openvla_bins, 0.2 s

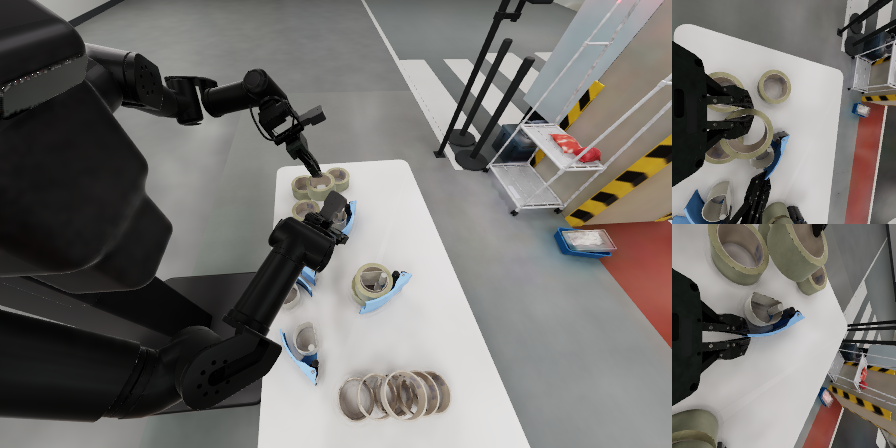R 23 41 826, 39 7 92, 77 52 -37, 2. L -62 -181 870, 45 52 72, 16 75 -64, 12. Camera 717, 0 -60 -80

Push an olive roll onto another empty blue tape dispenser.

128 128 128 127 128 128 0 141 151 112 121 109 99 0
